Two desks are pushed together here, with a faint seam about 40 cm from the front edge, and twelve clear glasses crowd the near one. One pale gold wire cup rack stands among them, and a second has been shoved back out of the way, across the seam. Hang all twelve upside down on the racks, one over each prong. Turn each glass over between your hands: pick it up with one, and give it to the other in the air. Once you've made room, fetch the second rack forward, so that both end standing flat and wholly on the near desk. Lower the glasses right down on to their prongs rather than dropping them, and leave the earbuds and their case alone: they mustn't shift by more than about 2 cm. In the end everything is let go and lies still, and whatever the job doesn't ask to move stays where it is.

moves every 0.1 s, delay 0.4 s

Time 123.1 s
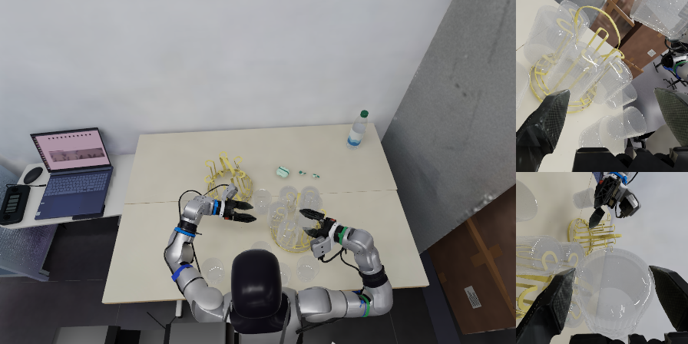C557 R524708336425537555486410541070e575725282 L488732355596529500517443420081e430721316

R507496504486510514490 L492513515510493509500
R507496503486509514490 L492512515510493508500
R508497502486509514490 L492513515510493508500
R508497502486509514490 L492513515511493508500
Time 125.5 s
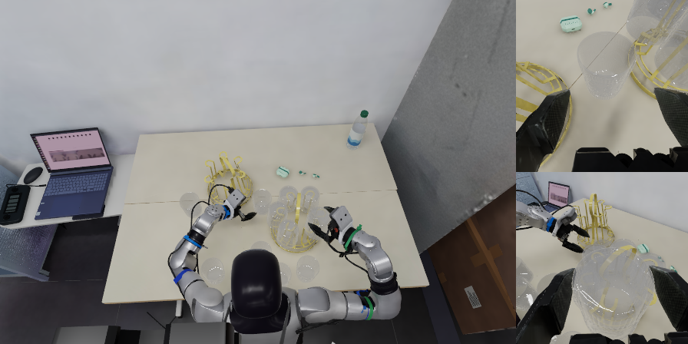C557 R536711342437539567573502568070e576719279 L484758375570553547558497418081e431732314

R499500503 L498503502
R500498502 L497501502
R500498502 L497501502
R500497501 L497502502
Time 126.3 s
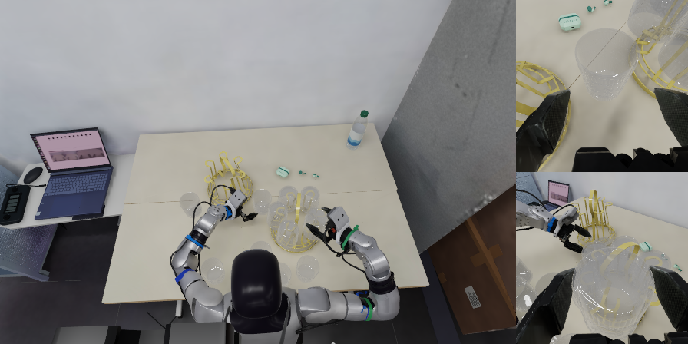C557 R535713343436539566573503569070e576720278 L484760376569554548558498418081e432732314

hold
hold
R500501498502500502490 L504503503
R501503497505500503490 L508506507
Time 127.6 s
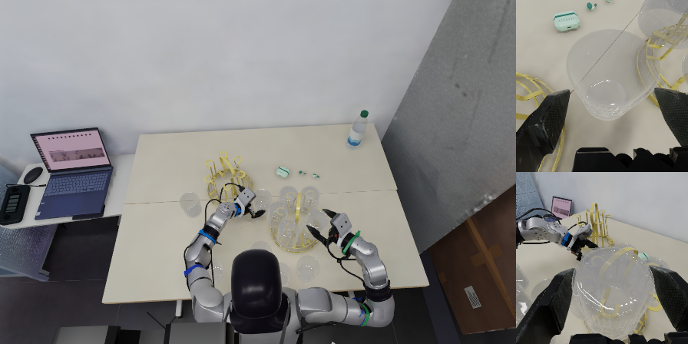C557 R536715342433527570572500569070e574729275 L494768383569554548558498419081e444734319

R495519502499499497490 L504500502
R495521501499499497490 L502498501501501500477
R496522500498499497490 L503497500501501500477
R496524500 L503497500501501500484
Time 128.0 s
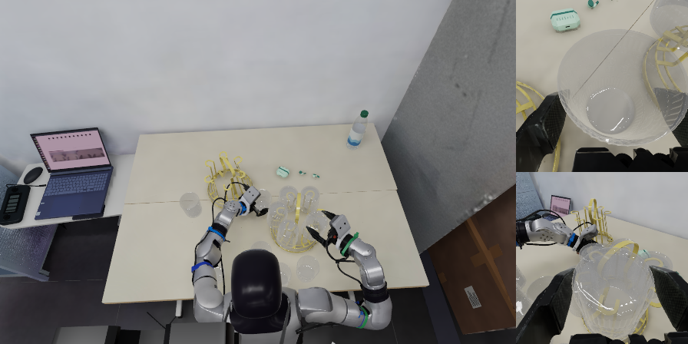C557 R536720343434527570573501569070e573732274 L497771386569554549559498419081e450734321

R496525499 L504497499501501500484
R496526499 L503498500501501500484
R496524499500499498490 L502498500
R496516499 L501498500
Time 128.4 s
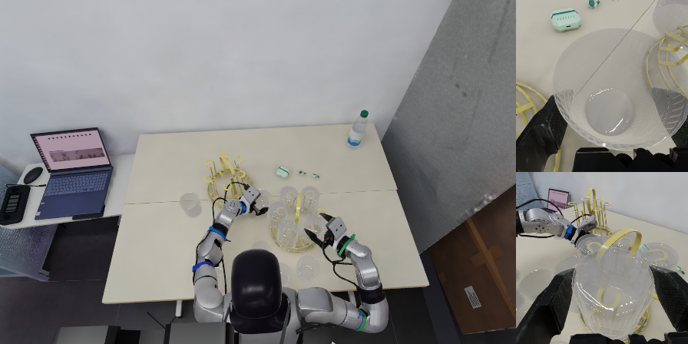C557 R535727343435530570573499569070e571735272 L496771386568554549559498419075e451734321

R495513498 L501498500
R495512498 L501498500
R495513498
R496511498
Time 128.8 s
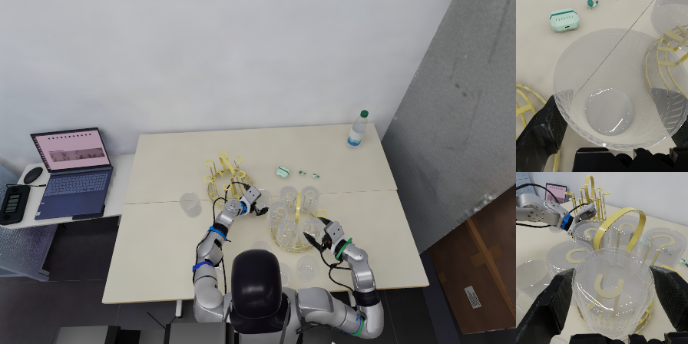C557 R535735344436531570573499568070e569739269 L497771386568554549559499419075e451734321

R496510498
R496510498
R496507498
R496507498
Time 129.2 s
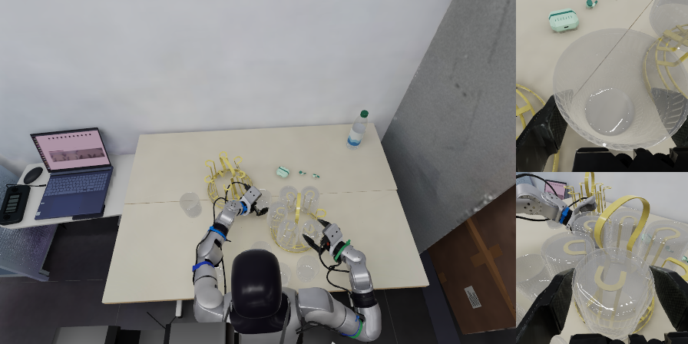C557 R535738343436531570573498568070e568740268 L497771386568554549558499419075e451734321

R496507498
R496506498
R496504498
R496504498
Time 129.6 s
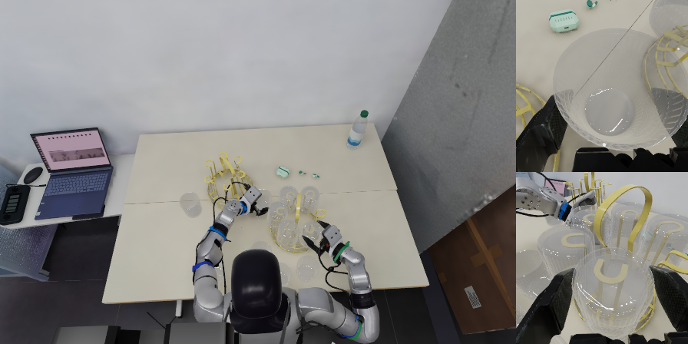C557 R535740343436531570573498568070e567741267 L497771386568554549558499419075e451734321

R496504497
R496504497
R496504497
R496504498
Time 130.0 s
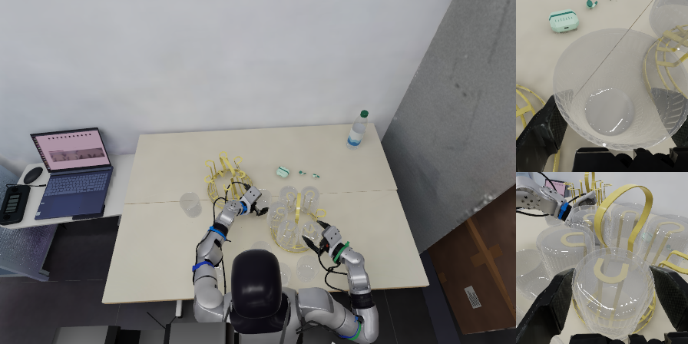C557 R535741343435530570573497568070e566742266 L497771386569554549558499419075e451734321

R498504498
R499504499
R500504499
R500503499
R500503499
R500503499
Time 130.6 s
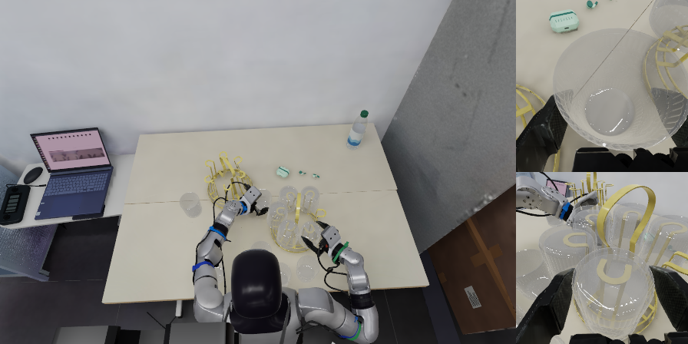C557 R534741343435530570572497569070e566742266 L497770386569554549558499419075e450734321

R500503499499500500514 L500492500
R500503499499500500513 L500483500
R500501500500500500510 L499471499
R501496501 L499461498
R501496501 L502471497
R503495498 L501471496504501502490
R506494495 L500467496509502504490
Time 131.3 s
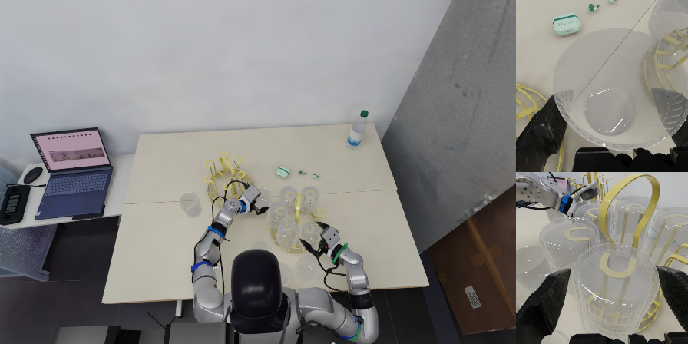C557 R534743342435532569572499569081e566742266 L496766386568554549559500419075e448732322

R506495494 L500467497510502504490
R506493493 L502465499514503504490
R506492491 L500463501517503505490
R509490487 L499463503522503506490
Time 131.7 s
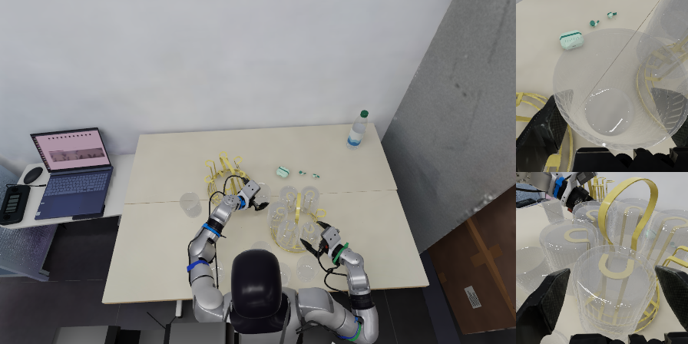C557 R535742342435532569573498569082e566741265 L495755385567554551558505419075e444728322

R511488485 L499468503523503507490
R512486485 L501474502524503507490
R512485485 L501477502524503508490
R509483495499497503500 L503479500525503507490
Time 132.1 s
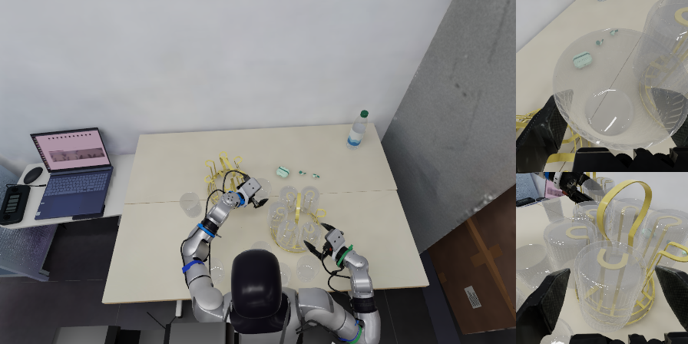C557 R538740339436532569573498569082e566740262 L495743385566548557554523419075e440725321

R505482504497494505500 L501483500524502507490
R501483513494491508500 L501483499524502507490
R498485517492491510500 L501483498525502507490
R494487519490490511500 L500484497525502507490
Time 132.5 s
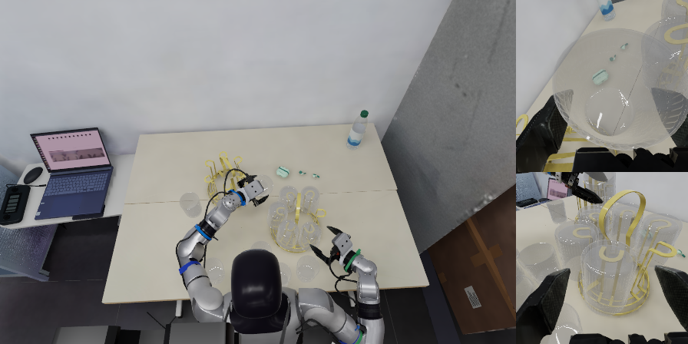C557 R542736335434532569572498570082e568736261 L497736384566538565546548426075e437724320

R491489520490490512500 L500485496525502507490
R490489519489491512500 L501485495525502507490
R489488518489491511500 L501485495525502507490e495507495
R489489515489492509500 L500486494525502507490e495508495
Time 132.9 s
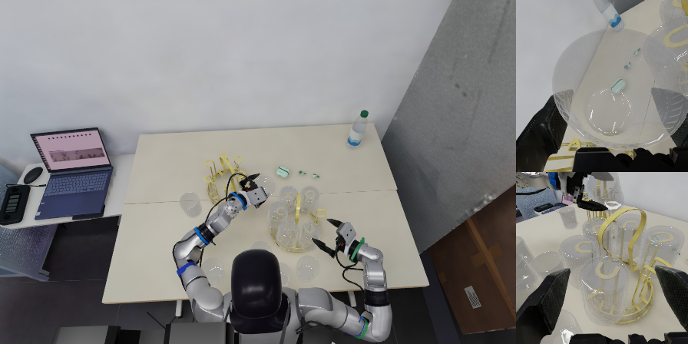C557 R541729341424531558562507578082e572731270 L498731383566525570537570440075e435725319

R489488514490493509500 L499485493525501506490
R489489511490494508500 L499481492527502506490
R490489510490494508500 L500485490526502506490
R490488508491494507500 L499489490525502506490
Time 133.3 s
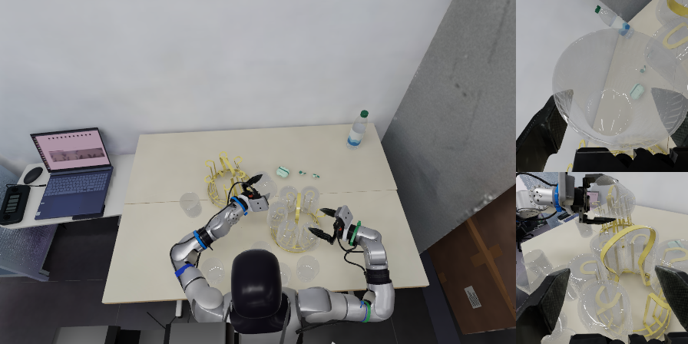C557 R536724347415528545551522583082e575725282 L499729380568514572527587458075e432726317

R491489507491494506500 L500489489525502506490
R491488506491495505500 L500489488525502506490
R491487506492495505500 L499490488525502506490
R491487506492496505500 L499490487525502506490
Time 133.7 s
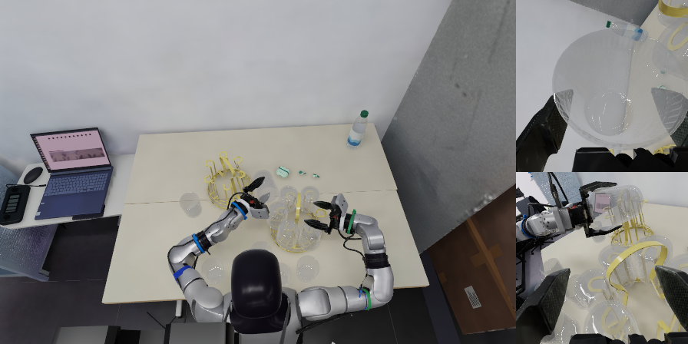C557 R532720351410525535542533584082e574720290 L500724376571499570518597484075e430726315

R491487506492496505500 L498491488525502506490
R491487506491496505500 L498491486525503506490
R491487506491495504500 L498492486525503505490
R491485506491495504500 L497492486525502505490
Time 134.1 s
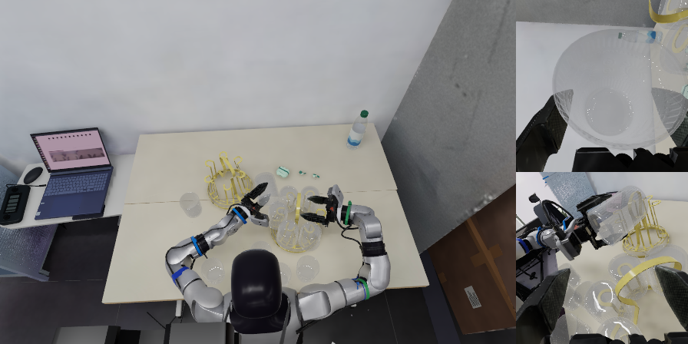C557 R528715354407524527535541584082e572716298 L501721371576487564509599510075e428726314

R491487506490496503500 L498493485525503505490
R491486507490496503500 L497493485525503505490
R491485507491496503500 L497493486525503505490
R495490505494498502500 L496495493517500503490
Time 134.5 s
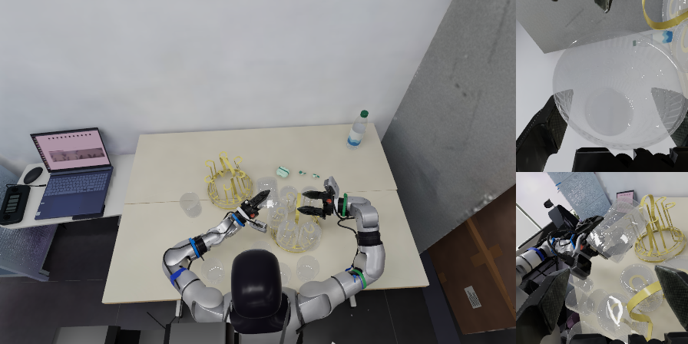C557 R524709356404521519527550582082e569713305 L502719365581478554502593536075e427725313

R496493505494499501500 L496495494516500503490
R494490504496498502500 L496494494516500502490
R494488504497498502500 L496493494515500502490
R494493503497498501500 L496493495514500502490
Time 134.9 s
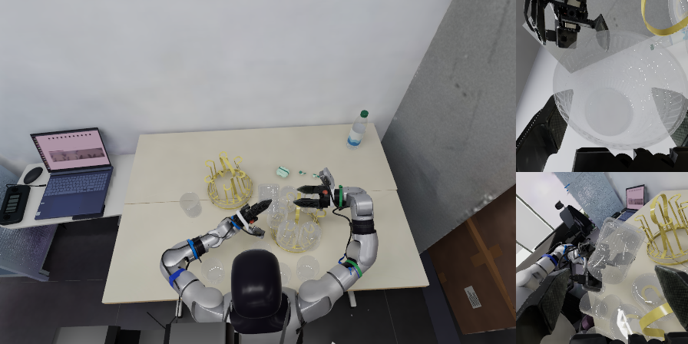C557 R521704358403520512522559578082e565709311 L503718359586472542498582557075e425725312

R493495502 L496493496514500502490
R492495502 L497493495513500501490e499504498
R492496501 L496493497511500500490e499504498
R491495500e500495499 L495493499510499500490
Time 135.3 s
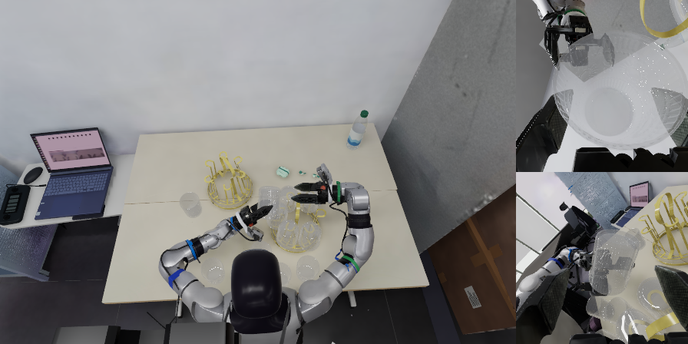C557 R519702359402519509519562576082e562707314 L503718356589471536496573568075e425724311

R491494499e501495498 L496492500510499499490
R492494499 L496493502507498499490
R494494499 L496493504505498498490
R496493499 L495493505503497498490
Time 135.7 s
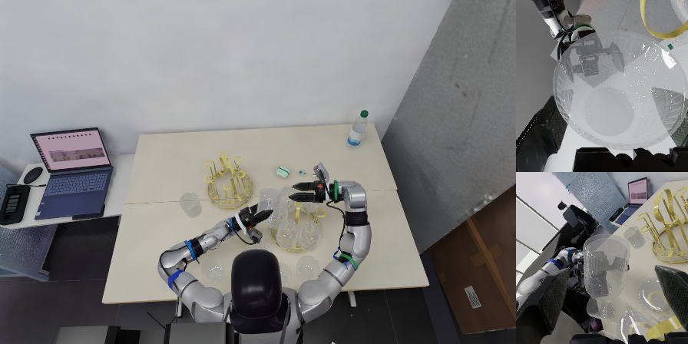C557 R517703360402520509520563575082e561707315 L503717353591471530497566575075e424725310

R497493499 L495493505503497498490
R497493499 L496493505503497498490
R497493498 L497495504503498498490
R498495499 L498497503
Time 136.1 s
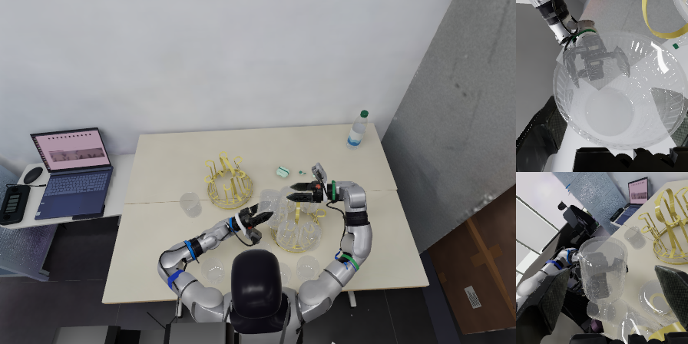C557 R516703360402520509520564574082e561706315 L503717353591471528496563577075e424724310

R499497499
R500498500
hold
hold
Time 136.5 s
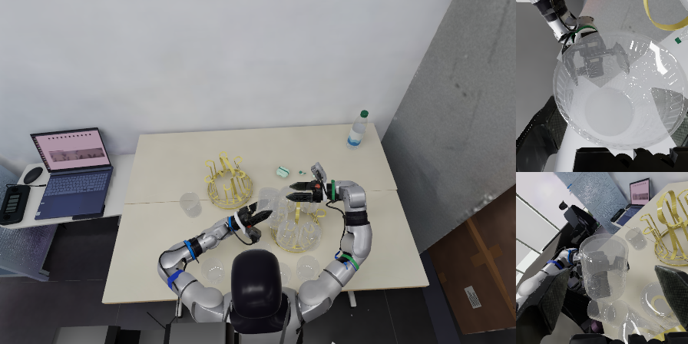C557 R515702360402519508519563575082e561706315 L502716354591469529495561579075e424724310

hold
hold
R495500500
R490501500
